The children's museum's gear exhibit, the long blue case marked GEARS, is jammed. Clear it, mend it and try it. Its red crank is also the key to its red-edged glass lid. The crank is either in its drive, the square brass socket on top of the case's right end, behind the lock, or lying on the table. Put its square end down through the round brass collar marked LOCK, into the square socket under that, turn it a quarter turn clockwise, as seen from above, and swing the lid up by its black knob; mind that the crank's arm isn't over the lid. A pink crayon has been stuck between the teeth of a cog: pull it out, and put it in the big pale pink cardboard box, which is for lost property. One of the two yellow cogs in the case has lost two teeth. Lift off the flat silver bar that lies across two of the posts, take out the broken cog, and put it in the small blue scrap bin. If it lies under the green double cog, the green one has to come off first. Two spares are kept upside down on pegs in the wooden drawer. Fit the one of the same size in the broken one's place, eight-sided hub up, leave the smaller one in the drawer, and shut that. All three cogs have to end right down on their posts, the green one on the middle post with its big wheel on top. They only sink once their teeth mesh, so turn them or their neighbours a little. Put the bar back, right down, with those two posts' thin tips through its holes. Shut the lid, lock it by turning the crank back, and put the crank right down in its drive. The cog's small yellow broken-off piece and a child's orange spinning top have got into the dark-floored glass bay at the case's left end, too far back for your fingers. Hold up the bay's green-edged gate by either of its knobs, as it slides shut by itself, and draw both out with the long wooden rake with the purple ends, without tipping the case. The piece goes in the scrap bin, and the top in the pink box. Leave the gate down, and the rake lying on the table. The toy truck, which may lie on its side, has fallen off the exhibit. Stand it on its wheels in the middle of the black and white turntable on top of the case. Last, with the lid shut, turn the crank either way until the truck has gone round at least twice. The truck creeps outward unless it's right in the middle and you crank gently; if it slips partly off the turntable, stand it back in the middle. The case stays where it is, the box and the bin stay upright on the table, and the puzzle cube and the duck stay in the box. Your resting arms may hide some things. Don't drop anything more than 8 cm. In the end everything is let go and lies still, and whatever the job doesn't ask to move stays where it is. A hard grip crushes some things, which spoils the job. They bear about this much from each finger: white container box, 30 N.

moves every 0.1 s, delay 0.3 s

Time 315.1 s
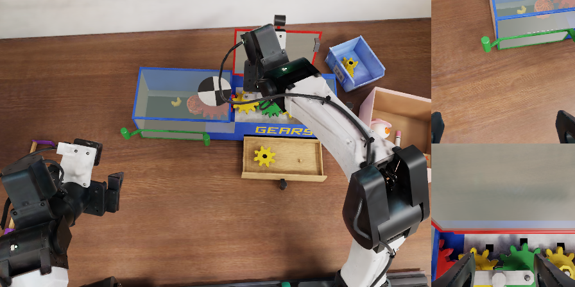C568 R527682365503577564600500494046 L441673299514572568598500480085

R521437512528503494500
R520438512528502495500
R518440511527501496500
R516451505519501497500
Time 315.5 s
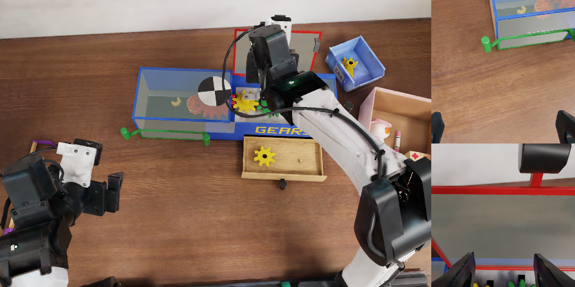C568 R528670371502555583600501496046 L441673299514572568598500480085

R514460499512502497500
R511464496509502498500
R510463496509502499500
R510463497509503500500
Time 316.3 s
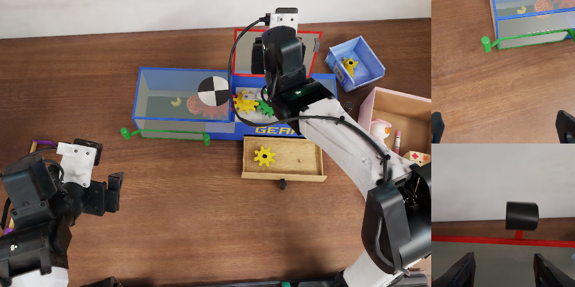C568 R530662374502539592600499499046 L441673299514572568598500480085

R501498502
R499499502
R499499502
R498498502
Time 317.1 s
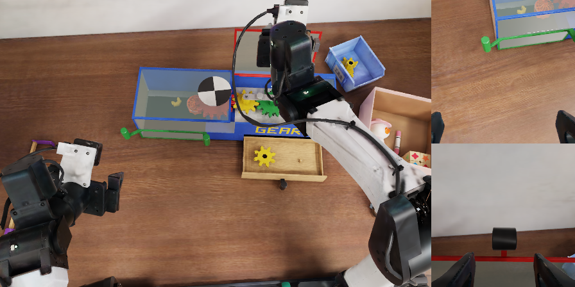C568 R533654374505533594600499495046 L441673299514572568598500480085

R499504500
R499504501
R499504501
R499503501
R499503501
R499503501
R499503500
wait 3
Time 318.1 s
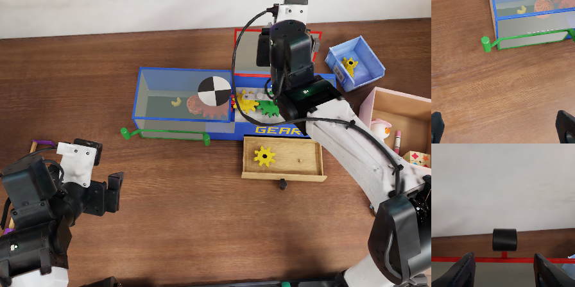C568 R532655374505534594600499495046 L441673299514572568598500480085

R495504509500498501500
R492507517500497501500
R492507518500496502500
R496506516501497502500
R500501515
R501500514
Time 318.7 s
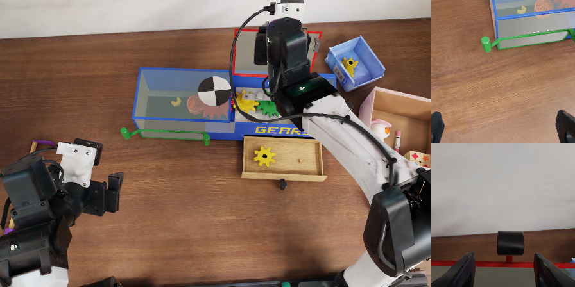C568 R531657377504535594600499496046 L441673299514572568598500480085

R501501512
R503501509501500500500
R505499508
R507498507502501499500
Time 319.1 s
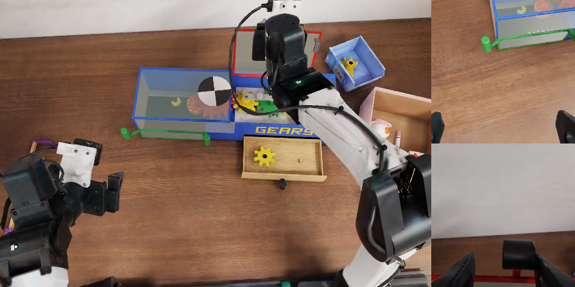C568 R530660381502535594600500497046 L441673299514572568598500480085

R508498508502502499500
R507499506
R505498505
R504497503
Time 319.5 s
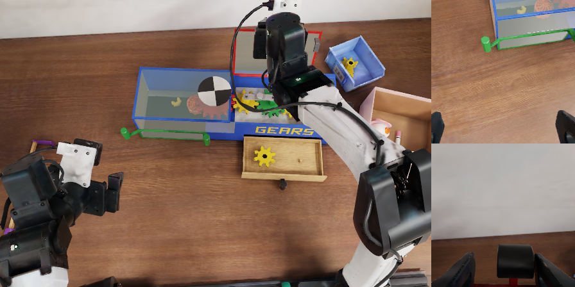C568 R532661383503535594600500497046 L441673299514572568598500480085

R503496503
R503496503
R503497503
R502497502
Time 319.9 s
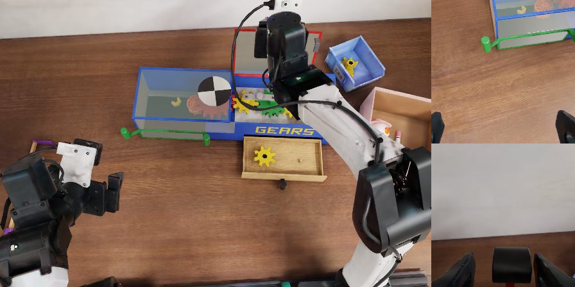C568 R532661384504535594600500496046 L441673299514572568598500480085

R501499501
hold
hold
R500500500500500500474
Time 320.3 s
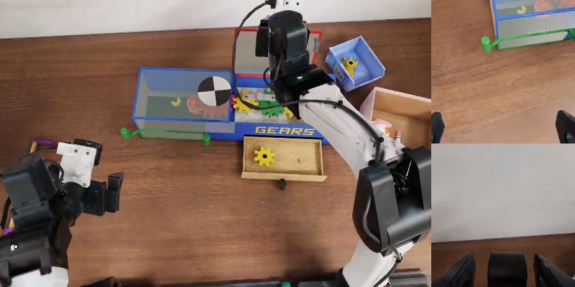C568 R533661384504534594600500496046 L441673299514572568598500480085

R500500500500500500474
R500500500500500500488
hold
hold
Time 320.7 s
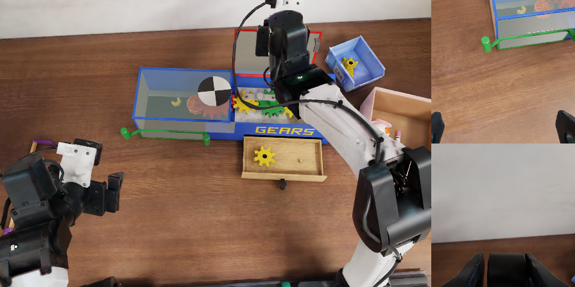C568 R533661384505534594600499495024 L441673299514572568598500480085

hold
R499500500500500500506
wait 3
R497499485498500500500
R494499470495501501500
R496499465494502501500
R495500455494501501500
R496502451494501500500
R496503458494501500500
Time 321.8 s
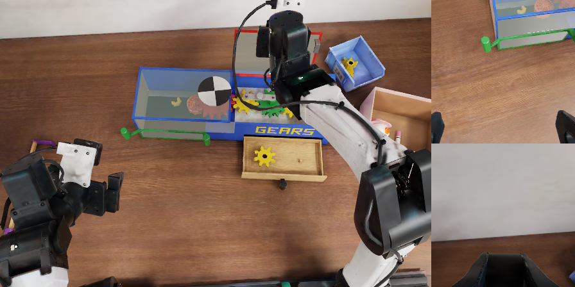C568 R533660380505536593600500495024 L441673299514572568598500480085

R497507458494501500500
R497510455494501500500
R497510459494501500500
R498514459494501500500
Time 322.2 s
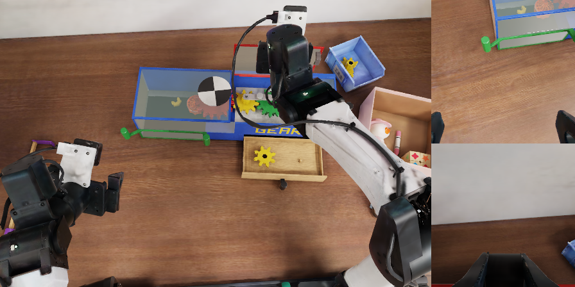C568 R533659371505541591600500495024 L441673299514572568598500480085

R498517457494501500500
R499515461494501499500
R499519462494501500500
R500522460495501499500
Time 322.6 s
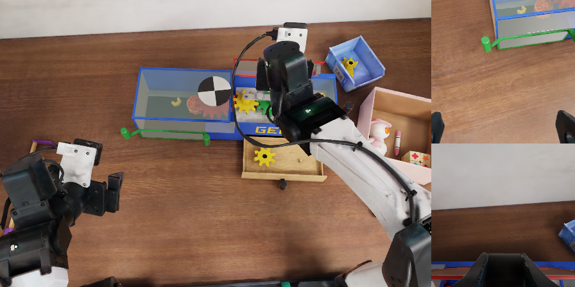C568 R532662358505546588600500494024 L441673299514572568598500480085

R500520464495501499500
R501524466495501499500
R501527465495501499500
R501523469496501499500
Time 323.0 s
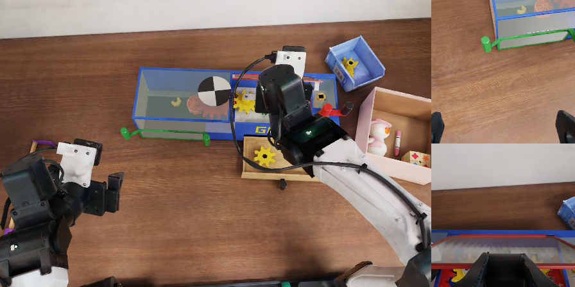C568 R531667349505551586600500495024 L441673299514572568598500480085

R501525472496501500500
R500527473497501501500
R499535474496500500500
R498535478495500500500
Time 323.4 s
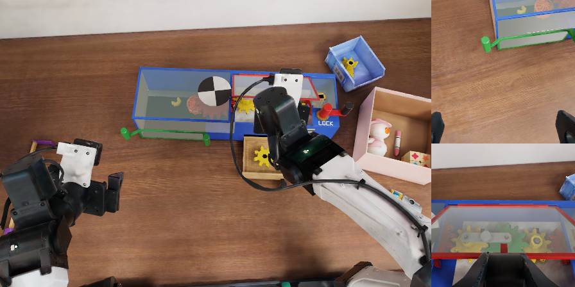C568 R531675341505557582600500495024 L441673299514572568598500480085

R498531482495499500500
R498530483494499500500
R498525485495499499500
R499522487495499499500
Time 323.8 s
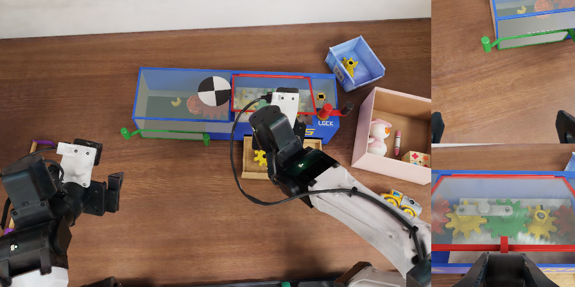C568 R531685336504561579600500495024 L441673299514572568598500480085

R499520487496499499500
R500520487496499499500
R500520487497499499500
R500519487497499499500
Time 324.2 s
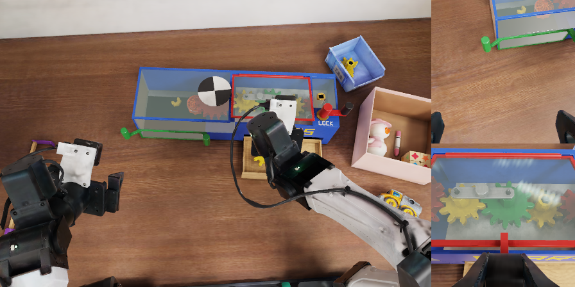C568 R531690334504563577600500495024 L441673299514572568598500480085

R500516491
R499513494
R499511497499499500500
R499508497
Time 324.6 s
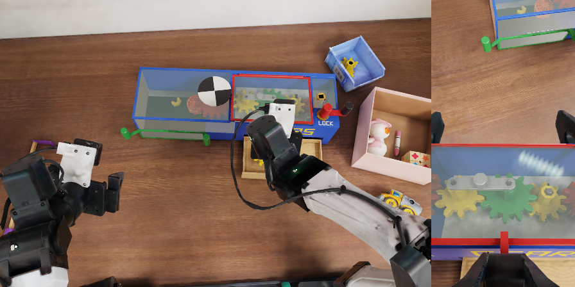C568 R531694334504564576600500495024 L441673299514572568598500480085

R499504497
R499502497
R499501497
R499501497
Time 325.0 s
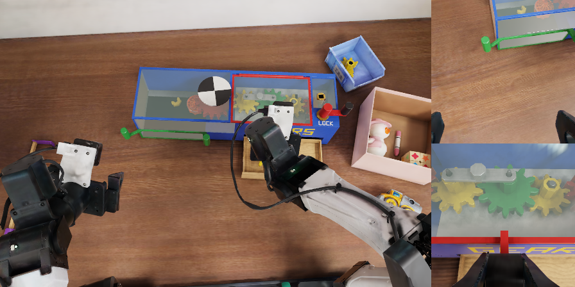C568 R531696334505566575600500494024 L441673299514572568598500480085

R499501497
R499501497
R499501497
R499500498
R499500498
